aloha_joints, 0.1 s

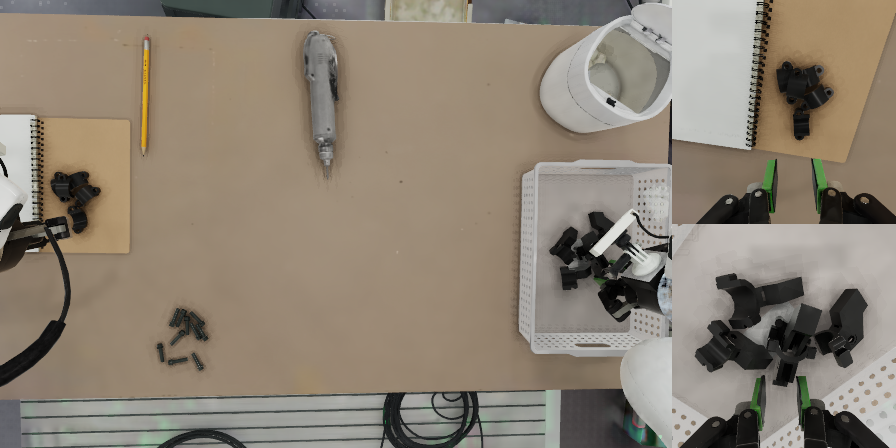R joints 10 -7 -20 -146 -4 139 -52, 438 -490 33, -1 -1 -100, 73 -69 0, 31. L joints -8 -2 3 -130 0 129 -16, 512 357 89, 0 -1 -100, 20 -98 1, 31. Camera 557 -4 803, -5 -6 -100, 0 -100 6
[-0.148, -0.031, 0.044, -2.266, 0.002, 2.246, -0.281, 0.37, 0.177, -0.118, -0.346, -2.546, -0.071, 2.430, -0.901, 0.37]

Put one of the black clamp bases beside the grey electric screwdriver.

[-0.148, -0.031, 0.044, -2.266, 0.002, 2.246, -0.281, 0.38, 0.180, -0.094, -0.349, -2.554, -0.054, 2.466, -0.914, 0.37]
